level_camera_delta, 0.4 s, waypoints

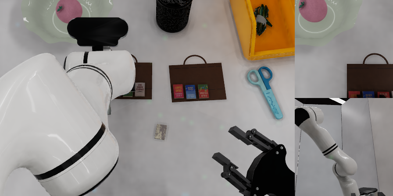R 118 529 137, -80 -25 54, 56 0 83, 42. L -69 762 331, 0 94 34, 100 0 -1, 28. Camera 785, 0 93 37, 100 0 0

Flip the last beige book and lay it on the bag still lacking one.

R500500500500500500501 L501480498499517501499
